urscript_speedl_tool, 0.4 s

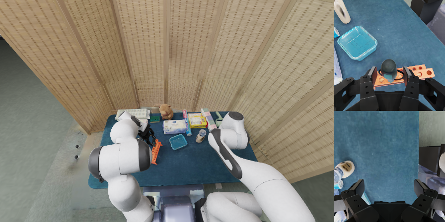R 343 847 398, 1 100 -1, -1 -1 -100, 85. L -102 977 498, 61 77 -21, -37 4 -93, 46. Camera 1158, 1 77 64, 100 -1 0

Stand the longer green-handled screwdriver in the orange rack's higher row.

speedl(in_tool([0.000, 0.000, 0.000, 0.00, 0.00, 0.00]), a=5) # right
rq_move(0) # right
speedl(in_tool([0.008, 0.001, -0.083, 0.01, -0.01, 0.01]), a=5) # left
rq_move(94) # left
